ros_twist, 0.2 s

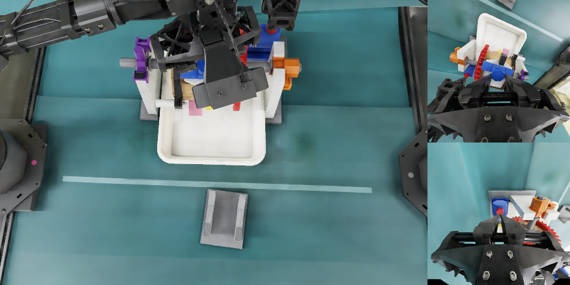R 277 -96 163, 0 0 -100, -100 1 0, 0. L 130 26 245, 9 1 -100, -33 94 -2, 33. Camera -176 0 785, 30 2 -95, 3 -100 -1

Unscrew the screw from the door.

right_twist: {linear: {x: 0.000, y: 0.000, z: 0.000}, angular: {x: 0.00, y: 0.00, z: 0.00}}
right_gripper: {position: 0.000}
left_twist: {linear: {x: -0.004, y: -0.004, z: -0.001}, angular: {x: -0.08, y: 0.00, z: 0.80}}
left_gripper: {position: 0.022}
